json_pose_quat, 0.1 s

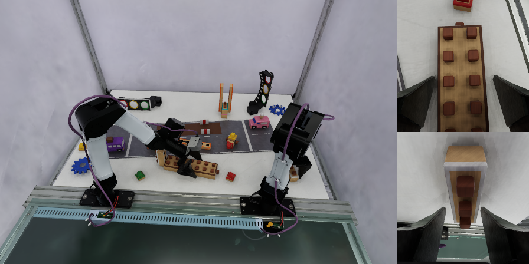R 140 -428 24, -2 1 -100, 12 -99 -1, 53. L 157 -36 28, -18 -85 -50, -98 20 1, 88. Camera -459 -83 819, 72 5 -69, 6 -100 -1
{"right": {"position": [0.140, -0.428, 0.024], "rotation": [0.006, -0.998, -0.058, 0.008], "gripper": 0.053}, "left": {"position": [0.157, -0.036, 0.028], "rotation": [0.391, 0.547, -0.670, 0.314], "gripper": 0.088}}

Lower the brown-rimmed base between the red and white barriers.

{"right": {"position": [0.143, -0.430, 0.021], "rotation": [0.002, -0.998, -0.061, 0.003]}, "left": {"position": [0.160, -0.040, 0.025], "rotation": [0.381, 0.556, -0.666, 0.320]}}
